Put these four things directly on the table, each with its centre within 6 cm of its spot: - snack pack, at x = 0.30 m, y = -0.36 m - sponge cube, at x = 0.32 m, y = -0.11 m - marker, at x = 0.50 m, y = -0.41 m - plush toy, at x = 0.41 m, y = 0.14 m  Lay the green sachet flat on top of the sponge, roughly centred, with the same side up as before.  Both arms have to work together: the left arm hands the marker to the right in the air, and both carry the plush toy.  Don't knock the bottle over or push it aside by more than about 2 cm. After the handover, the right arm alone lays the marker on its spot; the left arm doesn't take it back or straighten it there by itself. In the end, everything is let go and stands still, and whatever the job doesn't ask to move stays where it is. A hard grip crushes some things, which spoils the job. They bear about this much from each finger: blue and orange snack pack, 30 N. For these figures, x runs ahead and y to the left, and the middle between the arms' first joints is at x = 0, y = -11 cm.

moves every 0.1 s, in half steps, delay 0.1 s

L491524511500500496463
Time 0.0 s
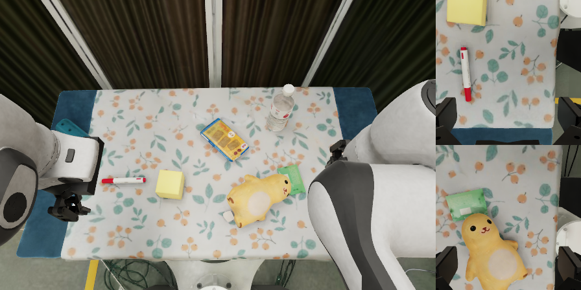C568 R557642283500600498500498400085e554556167 L431642284501600499499499400085e429555168

L484548521500498494463
L478566528501498492466
L480560529501500492475
L482554527501500492485
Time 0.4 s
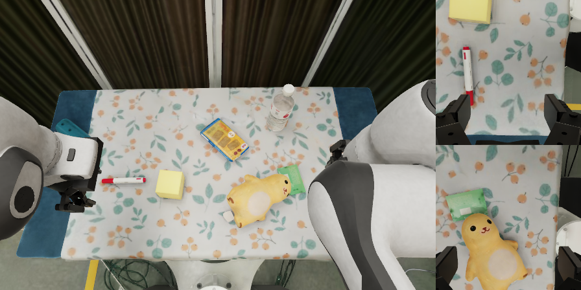C568 R557642283500600498500498400085e554556167 L427651288505600499500499400058e428552174

L480556527501498492495
L480558527501498492500
L480558527501500492500
L480556527501500492500
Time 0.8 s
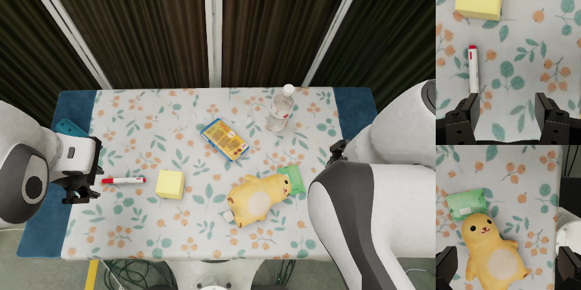C568 R557642283500600498500498400085e554556167 L423663293511599499500499400048e426549186

L482556529501498492500
L482556529501498492500
L482556529500500494500
L482556529500500494500
